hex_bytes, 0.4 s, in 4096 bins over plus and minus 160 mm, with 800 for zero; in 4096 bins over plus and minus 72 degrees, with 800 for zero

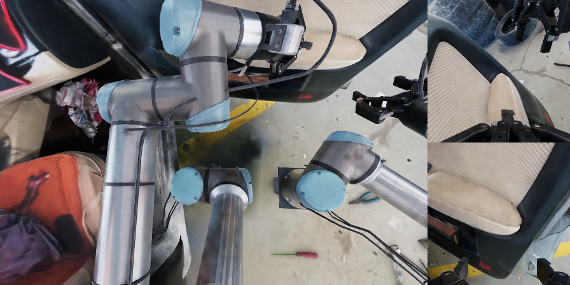R 307 465 217, -20 64 74, 95 -5 30, 87. L 140 394 302, 75 60 28, -23 63 -74, 1. Camera 1220, -17 96 20, 98 18 0

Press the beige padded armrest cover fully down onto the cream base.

done
